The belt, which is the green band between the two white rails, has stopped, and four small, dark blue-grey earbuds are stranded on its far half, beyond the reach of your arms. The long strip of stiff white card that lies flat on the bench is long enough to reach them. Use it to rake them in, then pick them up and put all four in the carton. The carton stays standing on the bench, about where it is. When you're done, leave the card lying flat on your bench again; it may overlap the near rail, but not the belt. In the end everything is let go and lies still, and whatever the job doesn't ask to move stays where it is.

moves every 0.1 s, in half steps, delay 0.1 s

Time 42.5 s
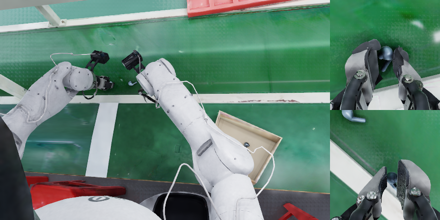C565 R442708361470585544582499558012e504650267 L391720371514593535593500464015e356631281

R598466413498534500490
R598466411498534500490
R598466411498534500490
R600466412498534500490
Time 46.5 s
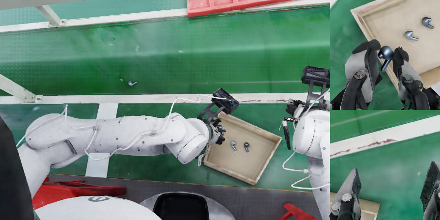C565 R567684316522575562594500467080e559650200 L505691302538587532566499425015e402632284

R505502497 L577544456500508500490
R505502497 L550572475
R505502497 L519590494e526544456
R505502497 L508588498e514544460
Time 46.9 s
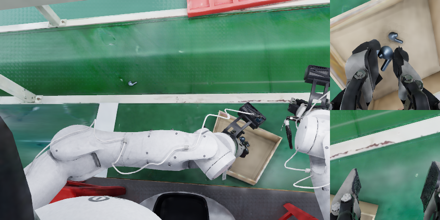C565 R568684316522575562594500467080e559650200 L519700295540586531562499422015e416635277

R503502495 L500568498
R501504496 L502546498
L504522499500500498518
L500510498500500500518
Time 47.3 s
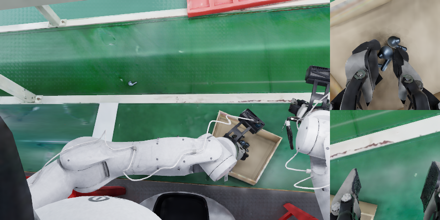C565 R568684315522575562594500466080e559651199 L520712295540587530562499422016e418640271

L498502500500500500515
hold
hold
hold
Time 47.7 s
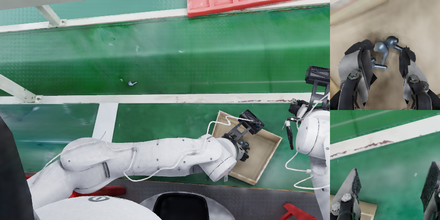C565 R568684315523575562594500466080e559651199 L520713295540587530562499422031e418641271

hold
hold
hold
hold
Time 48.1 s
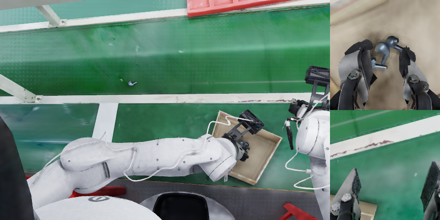C565 R568684315522575562594500466080e559651199 L520713295540587531563499422031e418641271

hold
L500478498
L497458496
L494414499
L488384500
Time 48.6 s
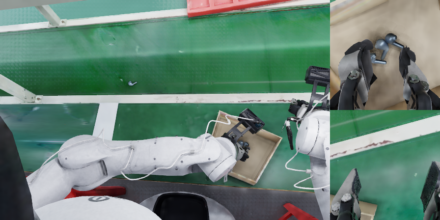C565 R568684315522575562594500466080e559651199 L519709295539587530563499422031e417640272

L457398529502500500500
L423432552500498500500
L395474577498494502500
L395492577498496502500
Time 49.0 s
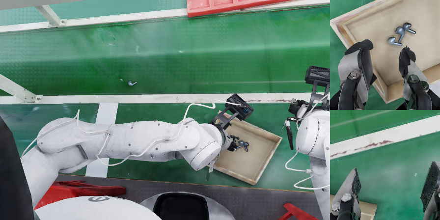C565 R568684315522575562594500466080e559651199 L510692299539587530563499423031e407633282

L391504575497496505500
L391502575497494505500
L389502578498494502500
L389502578498494502500
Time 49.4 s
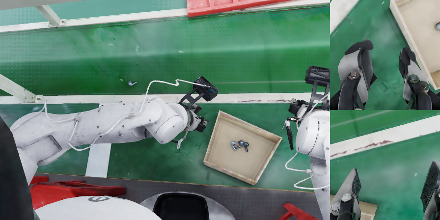C565 R568684315522575562594500466080e559651199 L486691316535589529566499425031e386631287

L389506578496494503500
L389508576496494503500
L386514581499492504506
L384520581499492504506
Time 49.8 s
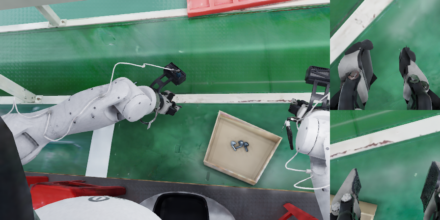C565 R568684315522575562594500466080e559651199 L464693331533590528568498427032e370629287

L381526579497492505510
L379530578496492503507
L379534578496492503510
L379536578497492505507
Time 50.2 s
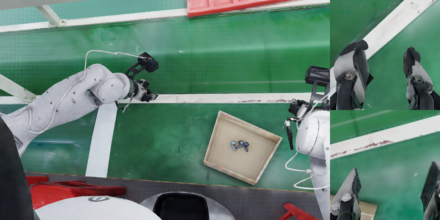C565 R568684315522575562594500466080e559651199 L441698346530591528571499429044e359627284

L381536577497492505510
L381536575497492505507
L408526560498494502507
L435516542498494502500
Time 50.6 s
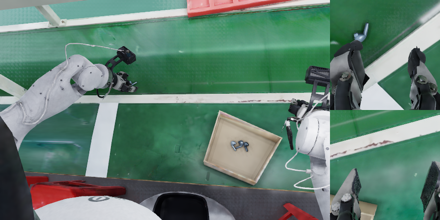C565 R568684315522575562594500466080e559651199 L421705359527592527573499431054e355626283

L471506520
L492500510
L504498501
L502498502
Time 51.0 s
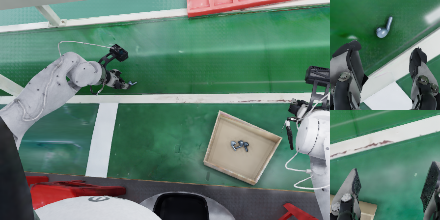C565 R568684315522575562594500466080e559651199 L412707364525593527574499433057e356626283

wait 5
L501508504
L501518506
L504538509502502500489
L504554511500502500489
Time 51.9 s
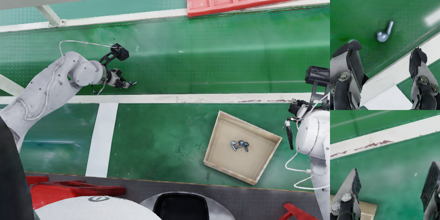C565 R568684315522575562594500466080e559651199 L413708366526592528574499433056e358627284

L504556507498500500491
L506548509
L503536505
L502526502
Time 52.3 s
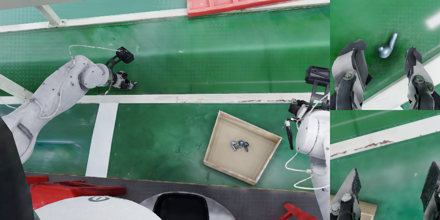C565 R568684315522575562594500466080e559651199 L415717368527592528574499433046e364630285

L498514500500500502460
L498506498500500502460
L498504498498500500467
L499504496498500500481
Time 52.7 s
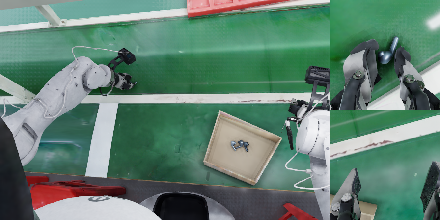C565 R568684315522575562594500466080e559651199 L415719369526592528574499433019e367631285

L500502498500500500481
L498502498500500502481
L496502499
hold
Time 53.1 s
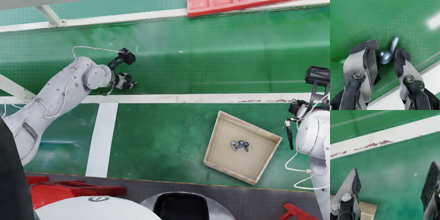C565 R568684315522575562594500466080e559651199 L415720369526592528574499433019e367631285

hold
L499484496
L498468492
L520436480
L540414465
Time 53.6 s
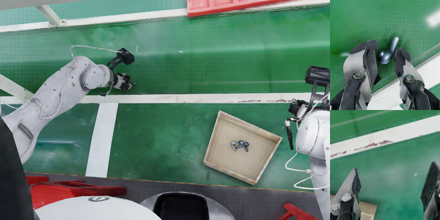C565 R568684315522575562594500466080e559651199 L414716367524593527574500433019e364629285

L584426442503504495490
L609452425505504495490
L626470409503504495490
L624474407503504495490
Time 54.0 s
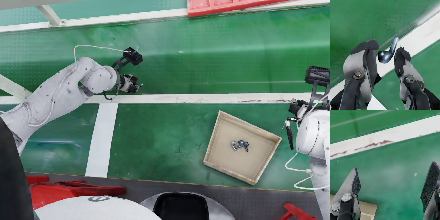C565 R568684315522575562594500466080e559651199 L430704355526592529575500434019e359627284

L626474409503504495490
L624474407501504496490
L624474407501504496490
L624474409503504495490
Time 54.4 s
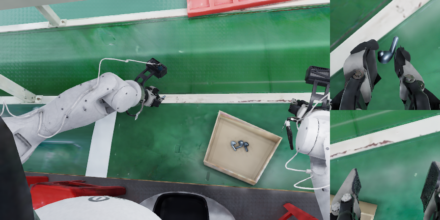C565 R568684315522575562594500466080e559651199 L453699337528591531575500434019e366630285

L624474407503504495490
L622474408504504497490
L620474410
L619476412504504497490
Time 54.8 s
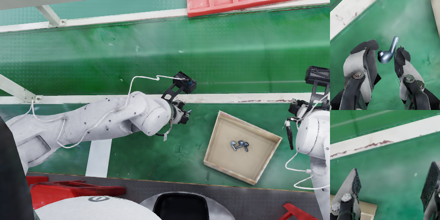C565 R568684315522575562594500466080e559651199 L477695319529590532574500433019e381632286

L615484415
L611490416502502498490
L608496419502502498490
L604502420502502498490
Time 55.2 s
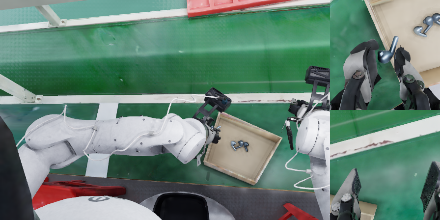C565 R568684315522575562594500466080e559651199 L500692302531589533574499432019e401633284

L584534440
L563562459
L529584484e530554445
L515586495e514554448
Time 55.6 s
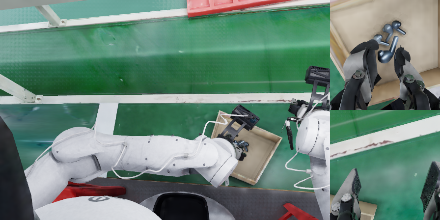C565 R568684315522575562594500466080e559651199 L514698293532588534573499432019e416635277

L504570499
L504546499
L504518499502500498518
L502506498502500498518
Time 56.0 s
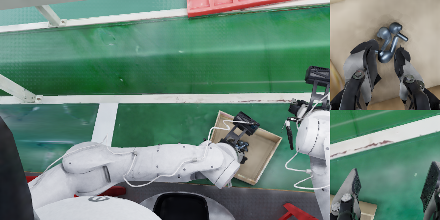C565 R568684315522575562594500466080e559651199 L516712292532589533573499432020e418643269

L502500500500500500516
hold
hold
L502496502
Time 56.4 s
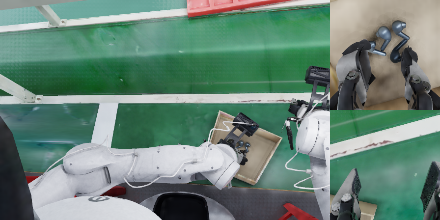C565 R568684315522575562594500466080e559651199 L516712292532589534573499432036e418644268

L502496500
hold
hold
hold
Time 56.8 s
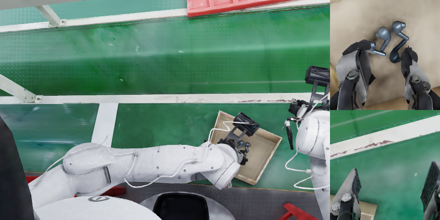C565 R568684315522575562594500466080e559651199 L516712292532588534573499432036e418644268

hold
L500482498
L498466498
L496428499
L491402498502502498500
L478392494510516488513e446482546
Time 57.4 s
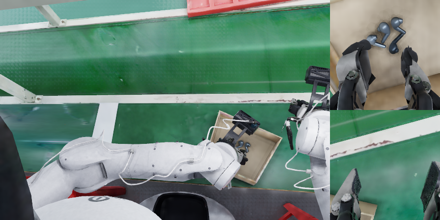C565 R568684315522575562594500466080e559651199 L515705291531589533573499432036e417641271

L459400490515528483513e411498545
L446432485516534478523
L448450484520538476516
L454476487513528483515
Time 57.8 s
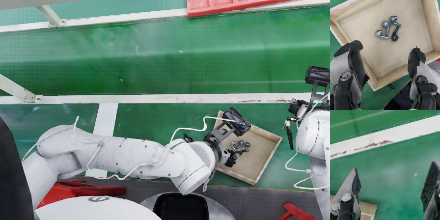C565 R568684315522575562594500466080e559651199 L508685289550580534558499418058e401639280

L469488488508518488508
L486496493503508493505e469516490
L491502498e488514490
hold
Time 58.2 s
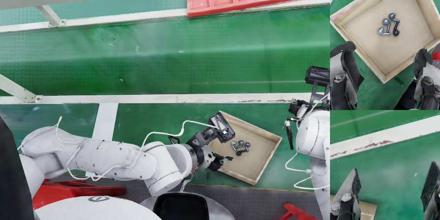C565 R568684315522575562594500466080e559651199 L503682287559574532548499412069e389642281

hold
hold
hold
hold
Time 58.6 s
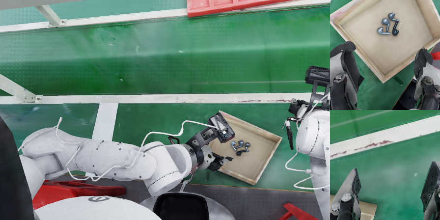C565 R568684315522575562594500466080e559651199 L503682287559574532548499412069e388642280

hold
hold
hold
hold
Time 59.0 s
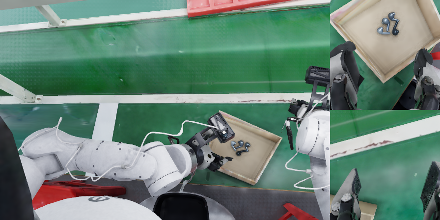C565 R568684315522575562594500466080e559651199 L503682287559574532548499412069e388643280

hold
hold
hold
hold
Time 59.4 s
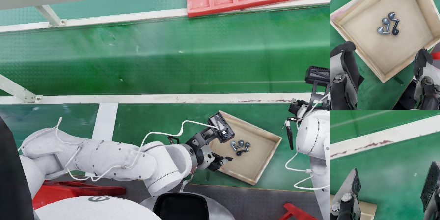C565 R568684315522575562594500466080e559651199 L503682287559574532548499412069e388643280

done
